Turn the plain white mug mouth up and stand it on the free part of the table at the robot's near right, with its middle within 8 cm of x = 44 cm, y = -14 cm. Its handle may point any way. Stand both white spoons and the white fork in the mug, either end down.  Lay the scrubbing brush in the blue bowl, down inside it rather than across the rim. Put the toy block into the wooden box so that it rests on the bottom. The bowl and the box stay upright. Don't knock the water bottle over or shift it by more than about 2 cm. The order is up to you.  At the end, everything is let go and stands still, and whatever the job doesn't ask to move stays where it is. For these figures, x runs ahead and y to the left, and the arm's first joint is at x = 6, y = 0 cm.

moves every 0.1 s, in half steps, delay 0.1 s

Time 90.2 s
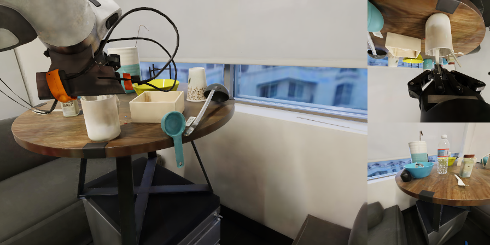C521 R447520386482552583402498480010e365470259

R497528503
R496522505
R498516506500500496514
R498516506500500496514
R498516506499500497514
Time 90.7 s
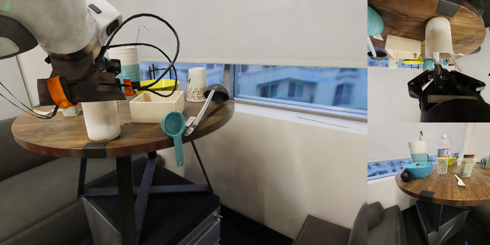C521 R447522386482552583402498480010e365470259

R496516505499500497506
R496512505
R496504505
R497498503
R497494501
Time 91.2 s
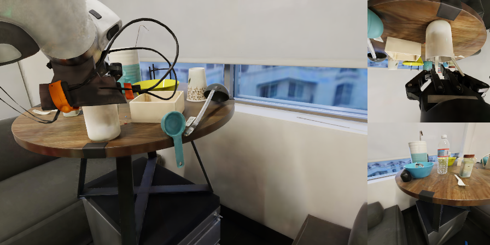C521 R447525387483554583402500480024e366470259

R497492501
R498492499
R498494499
hold
hold
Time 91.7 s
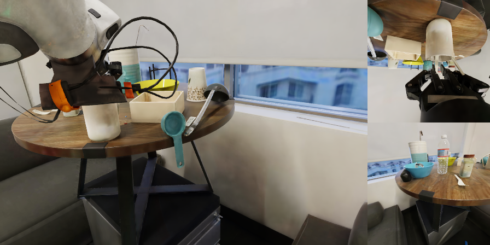C521 R447524387483553583402501479024e366471258

hold
hold
hold
hold
R503480480
